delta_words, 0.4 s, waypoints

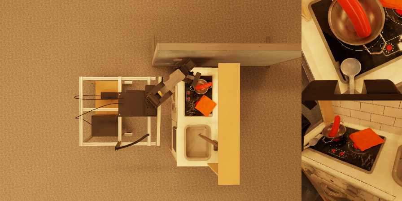R 260 1993 140, 33 93 -17, -41 -2 -91, 8. Camera 2009, 3 100 -1, 100 -3 0

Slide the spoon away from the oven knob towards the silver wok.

R right 25 up 6 away 3 ccw 16 close 7
